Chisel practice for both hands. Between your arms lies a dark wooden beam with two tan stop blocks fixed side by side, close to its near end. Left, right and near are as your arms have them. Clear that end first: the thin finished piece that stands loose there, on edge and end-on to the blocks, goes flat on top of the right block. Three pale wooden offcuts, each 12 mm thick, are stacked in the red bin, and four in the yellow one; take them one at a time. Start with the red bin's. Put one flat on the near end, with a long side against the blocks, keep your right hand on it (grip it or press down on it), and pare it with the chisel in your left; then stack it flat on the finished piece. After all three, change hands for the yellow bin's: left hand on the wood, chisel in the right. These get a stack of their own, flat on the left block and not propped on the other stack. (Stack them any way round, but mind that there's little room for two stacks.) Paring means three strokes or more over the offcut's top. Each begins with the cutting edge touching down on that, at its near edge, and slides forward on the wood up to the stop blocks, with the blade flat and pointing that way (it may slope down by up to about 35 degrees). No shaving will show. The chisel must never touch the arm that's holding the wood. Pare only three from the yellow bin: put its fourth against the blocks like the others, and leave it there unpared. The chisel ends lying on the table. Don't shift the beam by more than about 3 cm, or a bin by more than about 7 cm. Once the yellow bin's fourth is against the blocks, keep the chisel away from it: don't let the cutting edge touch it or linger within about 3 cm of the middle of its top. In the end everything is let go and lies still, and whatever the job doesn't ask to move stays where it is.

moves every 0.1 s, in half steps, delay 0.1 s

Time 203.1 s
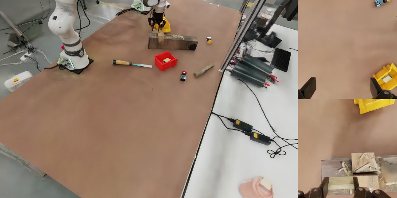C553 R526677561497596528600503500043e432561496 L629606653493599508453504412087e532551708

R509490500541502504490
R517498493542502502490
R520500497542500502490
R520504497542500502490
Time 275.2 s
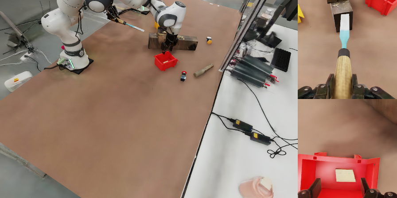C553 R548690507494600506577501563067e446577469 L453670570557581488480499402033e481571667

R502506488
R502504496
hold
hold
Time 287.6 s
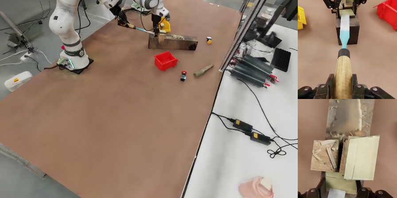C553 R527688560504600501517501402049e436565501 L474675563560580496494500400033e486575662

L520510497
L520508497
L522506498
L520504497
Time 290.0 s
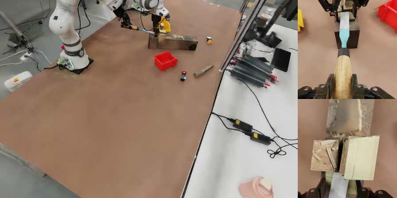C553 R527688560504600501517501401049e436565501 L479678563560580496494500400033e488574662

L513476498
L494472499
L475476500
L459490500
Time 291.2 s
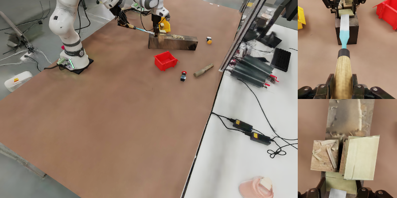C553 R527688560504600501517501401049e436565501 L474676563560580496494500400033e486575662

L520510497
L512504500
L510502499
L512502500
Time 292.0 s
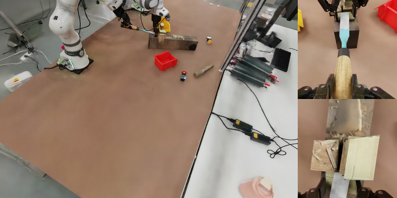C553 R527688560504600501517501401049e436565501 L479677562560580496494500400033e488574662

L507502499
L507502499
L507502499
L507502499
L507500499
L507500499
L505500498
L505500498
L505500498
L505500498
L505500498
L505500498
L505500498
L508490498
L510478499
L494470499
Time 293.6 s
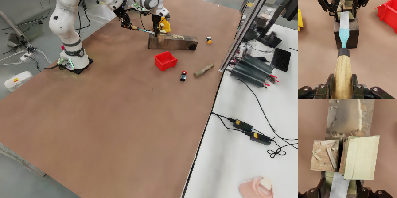C553 R527688560504600502517501401049e436565501 L480676562559580496494499400033e488574662

L477470501
L458486507500502500490
L449496511502504501490
R496490498501498498490 L442500514502506501490
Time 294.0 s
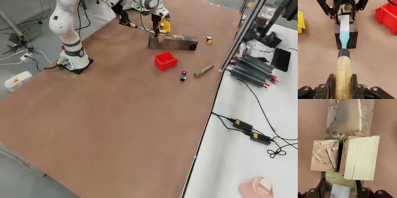C553 R527688560504600502517501401049e436565501 L474672563560580495492499400033e486573664

R490478497501496498490 L431498515500508500490
R484468496500494500490 L420496518500510500490
R482476499 L446496511500506500490
R488472498501486503490 L455510512501506498490
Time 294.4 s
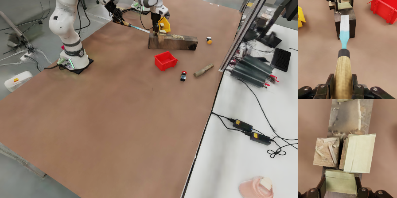C553 R525683560505600502522501402049e432562500 L461672567560580491486500401033e481574665

R491464495502476501490 L453524515499510497490
R489450492502474501490 L432534524497514496490
R488462493502474501490 L456546526497514494490
R492478498502476501490 L489560519498510492490
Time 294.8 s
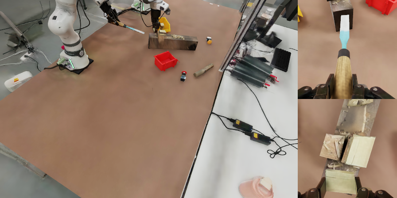C553 R524676559505600503538501407049e430560498 L451677571562577485477499403033e478575664

R497486494502476501490 L505576516498510492490
R496486498501484503490 L494552511498508495490
R495488497501484503490 L492540514497508494490
R498492499502478501490 L497546514497508494490
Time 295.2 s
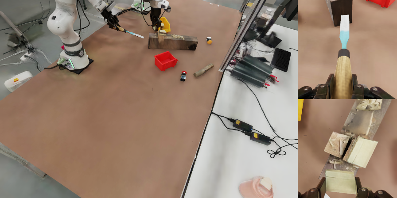C553 R525674558505600504550501414049e428559497 L452689574564574481472500404033e476578663

R500492496502474501490 L500572521498510492490
R499494497502484501490 L495556513497508496490
R498496499501482503490 L496544507496506495490
R500496500502472501490 L499548511497508494490
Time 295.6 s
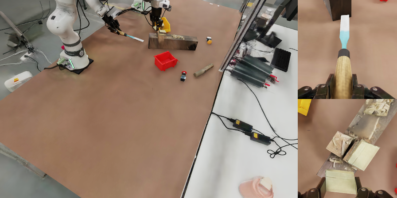C553 R525673557504600506563502422049e428559496 L453700577566571476466500406033e473582662

R502494496502474501490 L498562517497508494490
R505494496502472501490 L492552510
R504496497502464501490 L495524497
R506496497501460503490 L497508494
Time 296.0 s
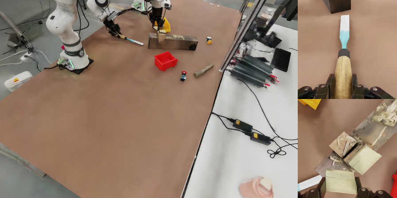C553 R527672556503600507579502439049e430559495 L454710579568568472463499407033e471585660

R508496493503460504490 L494514499
R511494497503460504490 L493508501
R513494498502462501490 L492502498
R516496500502462501490 L492500498
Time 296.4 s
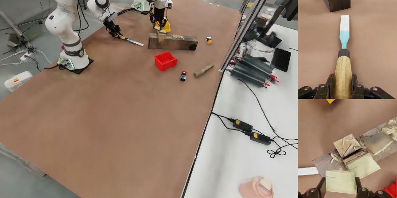C553 R530672555500600509595503468049e434562492 L454712579567569473463499407033e471586660

R521498500501460503490 L494500499
R527498501503460504490 L496500500
R530498500503462504490 L496500500
R515496501501478503490 L496500500
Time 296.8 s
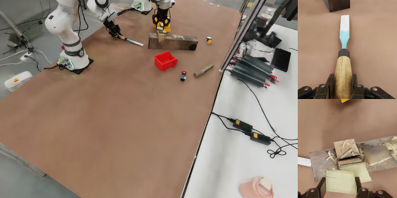C553 R536672555497599510600504494049e438566491 L453712579567569472463499407033e471586660

R511496501499480502490
R511496504500476500490
R514496503501478503490
R511498501501486503490
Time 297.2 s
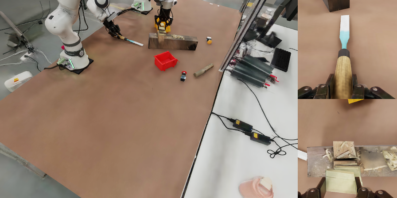C553 R538672555496599510600504507049e441569491 L453712579567569472463499407033e471586660

R506502501501488503490
R503506504500488500490
R505508503501490503490
R504506502
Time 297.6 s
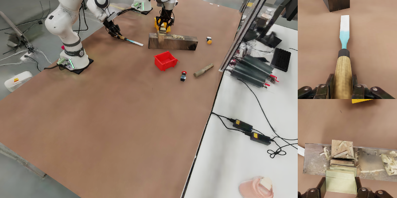C553 R540674555494599509599504515049e444571490 L453712579567569472463499407033e471586660

R499504502
R496502500
R496498500
R497498501
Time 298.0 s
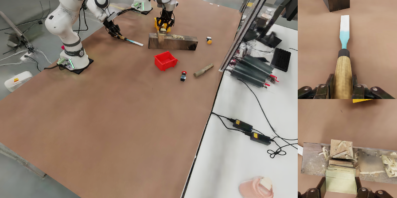C553 R540674555493599509599505515049e445572490 L453712579567569473463499407033e471586660

R497498501
R497498501
R497498501
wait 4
R500496500500500500518 L500498500500500500536
R500494500500500500518 L500496500500500500536
R500490500500500500518 L500492500500500500536
R500490500500500500512 L499492502500500500528
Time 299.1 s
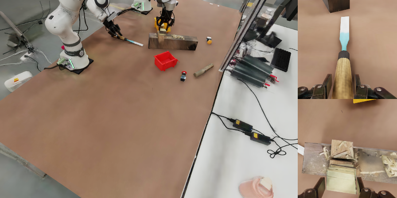C553 R540673555494599509599505515065e444571490 L453710578568568472463499407050e471585661

R497470501500502500500 L504464505502500501518
R495452502500506500500 L511436506501498503510
R485458499501516498500 L536442508502492508500
R478480499503522499500 L564476512507486513500
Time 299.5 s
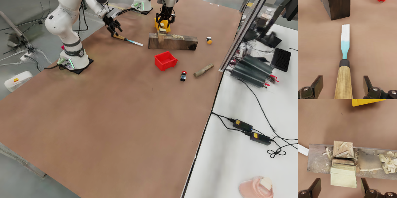C553 R538665555495599510600505508067e440568490 L457699579567570476467499406068e476579663

R475500500503526499500 L577508513507484515500
R487498500501516498500 L545506506503492511500
R487498500501516498500 L537494511501492510500
R481502501503522499500 L546496520502488513500
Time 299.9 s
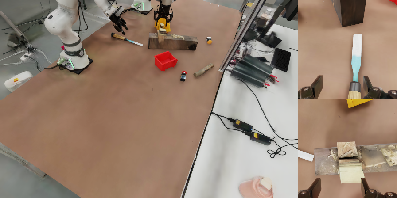C553 R535665555496599512600504495067e436564490 L467699580564575482474499404068e483573665

R478506499503524499500 L575500518505484516500
R484502500501516498500 L555502507502490513500
R486500501501516498500 L540498519501488510500
R485502499501522498500 L538492530500484509500
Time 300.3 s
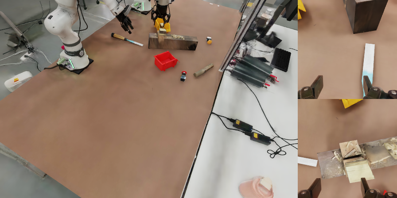C553 R531665555498599513598504481067e431560491 L479699583559580490484499401068e490567668

R479504497501524498500 L566484534502480513500
R484502500501516498500 L549490518501488510500
R486502501501516498500 L536492526501486507500
R485502499501522498500 L534488537499480506500
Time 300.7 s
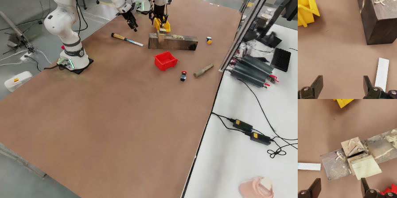C553 R527666555501599514594504465067e426557492 L490695589554584499498500400068e496562674

R479504497502526496500 L556476544500478509500
R484502500501518498500 L544482528500486509500
R487502500501516498500 L534492530500488509500
R487502500501522498500 L535492540500484509500
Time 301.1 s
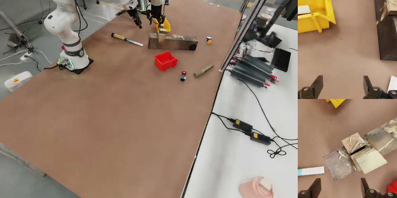C553 R524666555504599514589503454067e422555493 L498692595550587504509500400068e499557679

R478502499502524496500 L555480546499480511500
R481502501501516498500 L540484531498488508500
R486502501501516498500 L534494530498490508500
R487502500501522498500 L538502534497488510500
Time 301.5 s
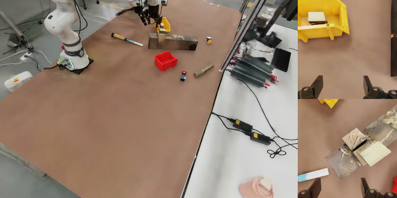C553 R519667554507599514580503439067e417552494 L508688603544590510522500402068e503552688

R479502497502524496500 L562494545497484514500
R483500502501516498500 L543494530496490511500
R487502500501516498500 L534500530497494510500
R487504500501522498500 L539508533496494511500
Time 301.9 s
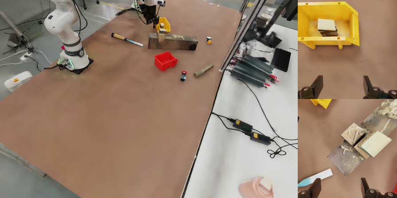C553 R516667554509599514572503430067e413551496 L517687609537592511528500404068e505550694

R478502499500526496500 L563506543496492516500
R483500502499516497500 L545502529496494511500
R486500501499516497500 L534506525497496510500
R488502498501522498500 L539510528496496511500
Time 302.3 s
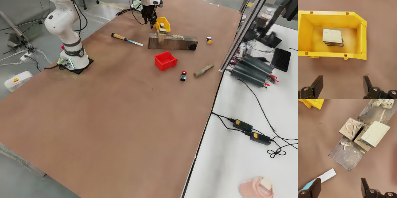C553 R512667554512599512561502420067e408550497 L527687615529595510533500406068e507548700

R478502499501524498500 L564512542493494517500
R483500502499516497500 L547508530493496512500
R486500501501516498500 L534508525494498511500
R487502500501522498500 L538510527494496511500
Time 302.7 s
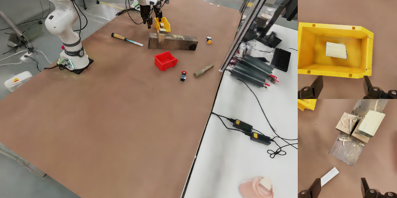C553 R508668554515598510546502411067e404548499 L538689622519598507537500407068e509546705

R480502498500522496500 L558510536495496513500
R485500503500516496500 L545508531494498511500
R486502501499516497500 L524506518495498509500
R489502499500516500500 L521504516496498507500
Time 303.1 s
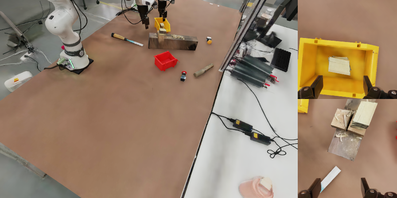C553 R505668554518598508536501407068e401548499 L546690627512599505539500408068e510546707

R488500500499514497500 L526504519497498505500
R490498501499512497500 L522504514497498505500
R492500502499510497500 L513506509
R495500502500508500500 L511504508498498504500
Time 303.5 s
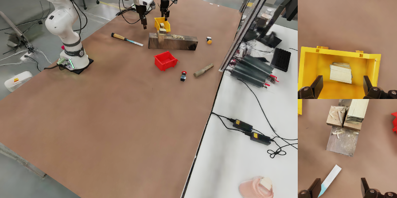C553 R502668554519598506527500404068e399547500 L551691630508600504540500408068e511546708

R496500500501506498500 L511504508
R491498500499510497500 L506504506
R486500501499514497500 L503504504
R487500502499512497500
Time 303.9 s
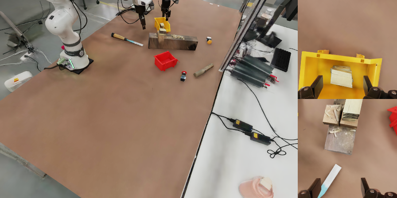C553 R500669553520598504519500402068e397547501 L552691631507600503541500409068e512546708

R496500503501506498500
hold
hold
hold
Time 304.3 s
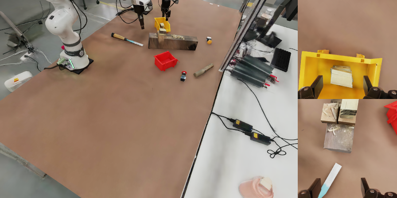C553 R500669553521598504517500401068e396547501 L552691631507600503541500409068e512546708

hold
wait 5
R499500502e503500499
R493504505499502502500e503500499
R484508512498504504500e504500500
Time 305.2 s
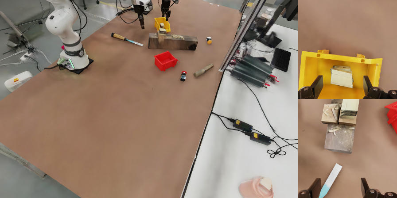C553 R499669554521598504516501401068e396547501 L552691631508600503541500409068e512546708

R476510519496506503500e504500502
R470512525496506503500e504500502
R463518526494508503500e504500502
R459522525494510503500e508502502
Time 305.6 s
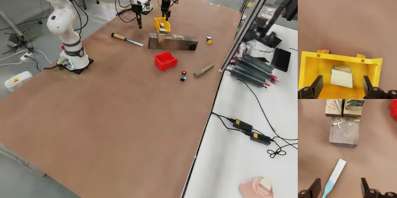C553 R493672559518598501512498401068e397547501 L552691631508600503541500409068e512546708

R455524528492512502500e507502504
R449524531492512502500e506502506
R446528528491512500500e507502508
R444530527490514497500e508504511
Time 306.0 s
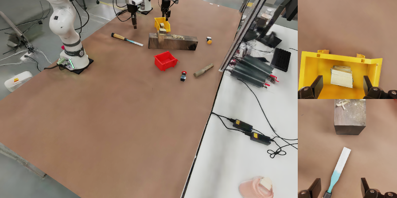C553 R483677565517598494503493400068e398548503 L552691631508600503541500409068e512546708

R441532525487514495500e507504513
R442530523486514492500e507504517
R446528520487516491500e504506523
R446528516489516487500e497506526
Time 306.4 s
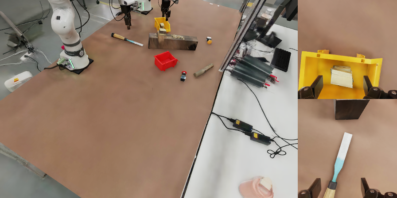C553 R469684571521596482490484402068e400549507 L552691631508600503541500409068e512546708

R448528515488514484500e494506528
R453526511488512480500e490506531
R458522509491512479500e488506530
R463518509495512477500e486506529
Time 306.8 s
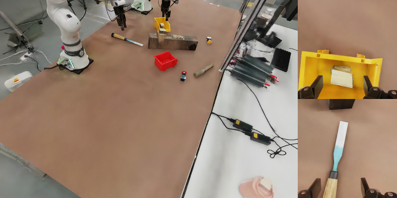C553 R460689573530592474480479404068e399550512 L552691631508600503541500409068e512546708

R466514509496510475500e484506525
R470512509496508473500e483506527
R475508509499508472500e481506526
R479504509504506472500e479506523
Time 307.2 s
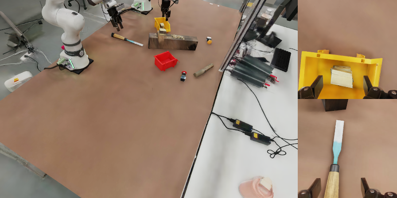C553 R453692576545584470470482406068e395551517 L552691631508600503541500409068e512546708

R483502511505504473500e478504520
R483500511506504476500e477504517
R487498511505504478500e480506516
R492496511506502481500e482504513
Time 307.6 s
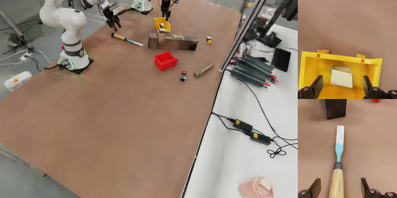C553 R449692579559575472465493407068e391552521 L552691631508600503541500409068e512546708

R494496511507500483500e484504509
R495496509505500487500e485502506
R494496506503502490500e489502503
R496496503503502495500e494500503
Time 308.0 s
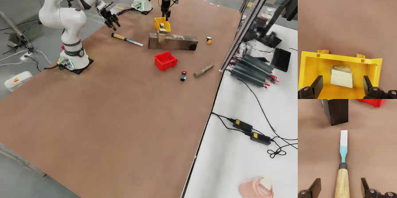C553 R448692580565571474464499407068e388553523 L552691631508600503541500409068e512546708

Re496500498
hold
hold
hold
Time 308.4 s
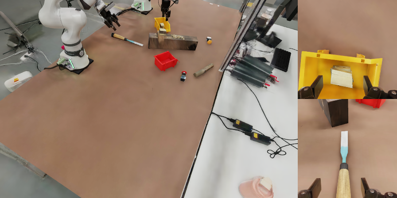C553 R448691581566571474464500407068e388553523 L552691631508600503541500409068e512546708

hold
hold
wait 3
R503510499 L494510499499502502500
R507522499 L486522497499506502500
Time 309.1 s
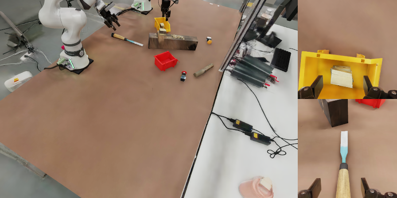C553 R448692580566571475464500407068e388554525 L552693631507600503540500408068e513547706

R514544496 L474546497499510502500
R517554498 L470558497500510500500
R517550498 L474556497500508500500
R511540501 L490534497
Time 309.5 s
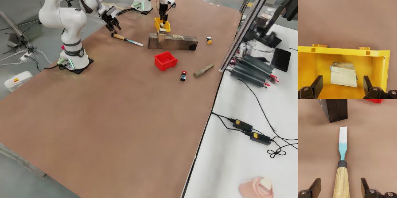C553 R451702579566571474464500407068e388557531 L546703631507600503534500406068e515548701

R506534501 L500516500
R504532502 L503508499
R504528502 L500510500
R504522502 L500510500
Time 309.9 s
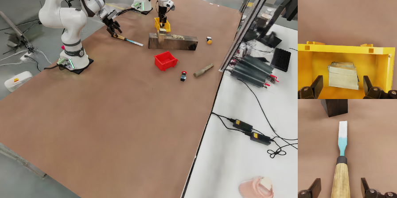C553 R451707579566571475464500407068e387560536 L546705631507600503534500406068e516549697

R504518502 L500506500
R503516504
R501516503
R501518503
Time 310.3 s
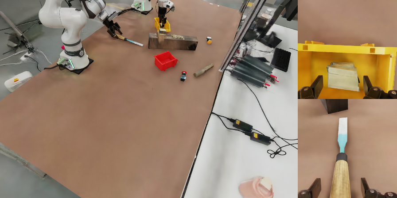C553 R451710579566571475464500407068e387562538 L546706631507600503534500406068e517550696

R502516501e486512517
R501510503e486510513
hold
hold
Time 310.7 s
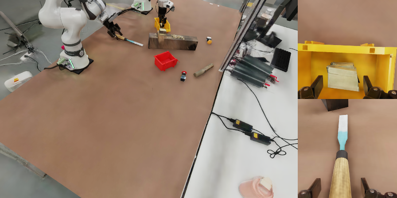C553 R451712579566571475464500407068e386564540 L546706631507600503534500406068e517550696

hold
hold
hold
hold
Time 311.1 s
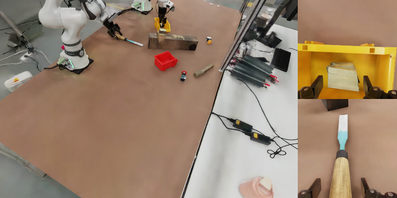C553 R451712579566571475464500407068e385564540 L546706631507600503534500406068e517550696

hold
R500500500500500500460 L500500500498500499460
R500500500500500500460 L500500500498500499460
R500500500500498500460 L502500501500500500460
